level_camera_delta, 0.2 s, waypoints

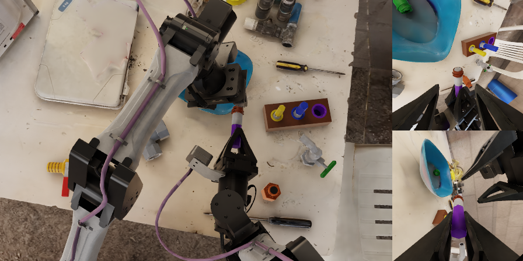R 82 872 201, 11 16 98, 24 -96 13, 19. L 63 835 261, 41 89 -18, 90 -42 -5, 60. Camera 990, 0 97 24, 100 0 0

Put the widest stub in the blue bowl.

R500500500500500500481 L506506502498498499501
